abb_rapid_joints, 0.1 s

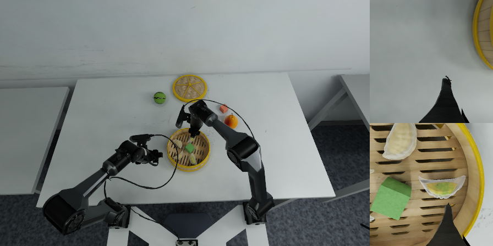R joints 32 120 -102 -4 70 -36, 378 -57 92, 11 1 -99, 95 -31 10, 53. L joints -34 71 -47 1 53 -37, 213 153 132, 25 -16 -96, 0 -99 17, 53. Camera -130 -6 996, 52 0 -86, -2 -100 -2
T_ROB_R: MoveAbsJ [32.5,119.8,-101.9,-3.5,69.8,-36.4], vmax, fine, tool0;
T_ROB_R: g_MoveTo 53.2;
T_ROB_L: MoveAbsJ [-34.4,70.5,-47.2,1.2,53.1,-36.8], vmax, fine, tool0;
T_ROB_L: g_MoveTo 53.1;

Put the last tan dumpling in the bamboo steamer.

T_ROB_R: MoveAbsJ [27.4,118.7,-101.2,-5.4,68.7,-49.5], vmax, fine, tool0;
T_ROB_R: g_MoveTo 53.7;
T_ROB_L: g_MoveTo 53.9;
